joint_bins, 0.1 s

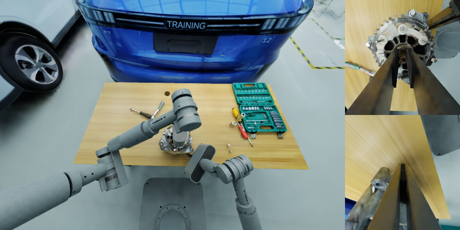R joints 123 -96 -114 -117 -3 98 145, 395 -88 43, 29 19 -94, -82 56 -14, 0. L joints -151 -114 155 -94 -18 125 13, 479 -24 159, 0 -1 -100, -100 0 0, 14. Base. Head 0 63. Camera 305 0 710, 45 1 -89, 1 -100 0

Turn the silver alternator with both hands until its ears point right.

130 131 132 128 137 129 120 0 128 128 128 128 129 128 127 29 128 128 128 128 128
